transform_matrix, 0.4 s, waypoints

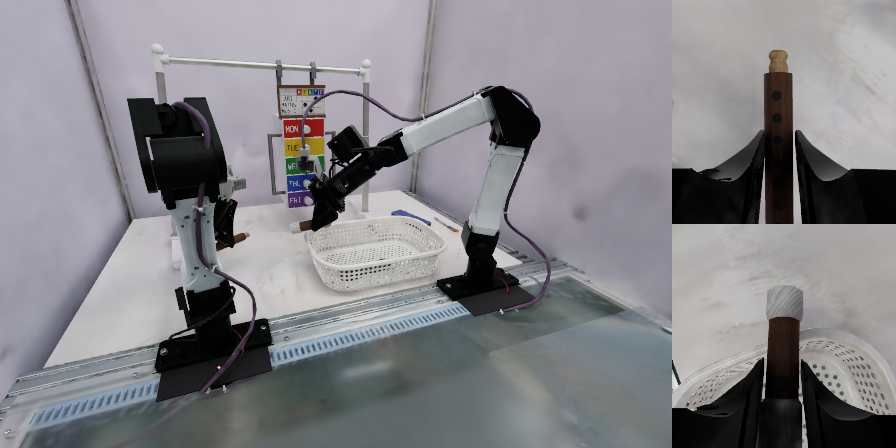R 196 54 144, 30 72 -62, 93 -38 1, 26. L 261 264 99, 42 -58 -69, -81 -59 -1, 20. Camera -499 243 456, 86 -30 -40, -33 -94 0
right matrix: 0.231 0.925 0.302 0.196 0.579 -0.380 0.722 0.054 0.782 0.008 -0.623 0.144; gripper: 0.026
left matrix: 0.403 -0.811 0.424 0.261 -0.565 -0.585 -0.581 0.264 0.720 -0.006 -0.694 0.099; gripper: 0.020

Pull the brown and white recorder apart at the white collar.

right matrix: 0.281 0.794 0.538 0.214 0.467 -0.604 0.646 0.122 0.838 0.070 -0.541 0.140; gripper: 0.000
left matrix: 0.458 -0.740 0.493 0.274 -0.498 -0.673 -0.547 0.312 0.736 0.005 -0.677 0.068; gripper: 0.000
